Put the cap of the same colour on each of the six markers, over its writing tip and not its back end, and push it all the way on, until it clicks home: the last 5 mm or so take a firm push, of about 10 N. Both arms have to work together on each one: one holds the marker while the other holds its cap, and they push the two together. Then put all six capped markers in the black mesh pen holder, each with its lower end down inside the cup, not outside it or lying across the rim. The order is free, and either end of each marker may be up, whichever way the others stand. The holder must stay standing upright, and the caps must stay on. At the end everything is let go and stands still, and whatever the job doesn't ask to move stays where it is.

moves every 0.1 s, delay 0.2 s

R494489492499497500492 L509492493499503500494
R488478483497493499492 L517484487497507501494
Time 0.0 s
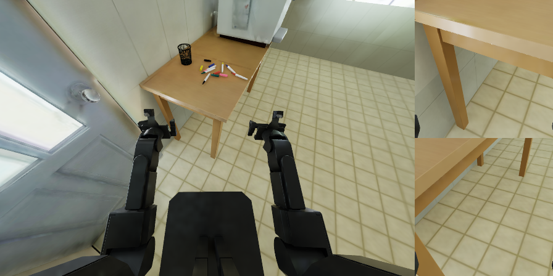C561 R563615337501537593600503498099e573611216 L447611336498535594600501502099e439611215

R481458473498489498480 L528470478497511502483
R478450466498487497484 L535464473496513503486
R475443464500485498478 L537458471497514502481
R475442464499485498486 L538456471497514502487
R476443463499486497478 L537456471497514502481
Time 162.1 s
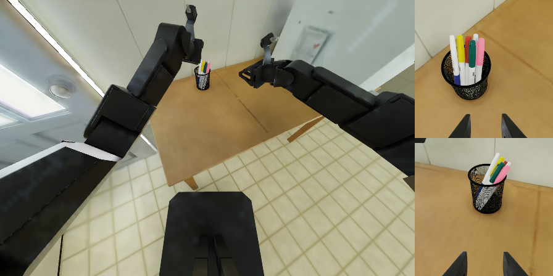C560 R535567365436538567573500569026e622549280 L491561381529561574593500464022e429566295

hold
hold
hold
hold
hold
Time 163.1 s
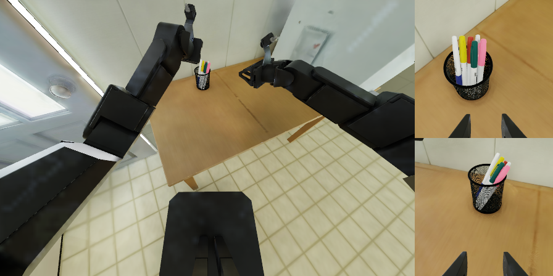C560 R535567365436538567573500569026e622549280 L491561381529561574593500464022e429566295

hold
hold
hold
hold
hold
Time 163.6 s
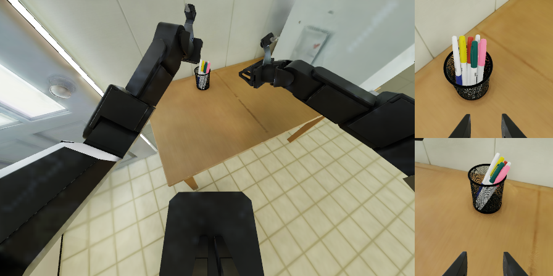C560 R535567365436538567573500569026e622549280 L491561381529561574593500464022e429566295

done
